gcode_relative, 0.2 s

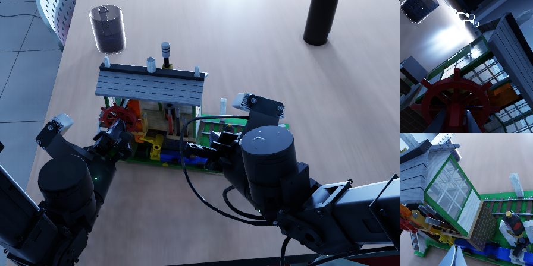R 390 -15 132, 88 37 -29, 18 -84 -52, 0. L 436 151 113, 98 -19 0, -12 -62 77, 16. Camera -55 22 601, 70 -2 -72, -3 -100 0

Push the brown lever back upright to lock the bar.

T1 G91 G1 X4.1 Y16.6 Z-3.4 A2.4 B3.0 C-6.5 S0.0
T2 G91 G1 X0.0 Y0.0 Z0.0 A-8.2 B1.8 C-0.1 S0.0
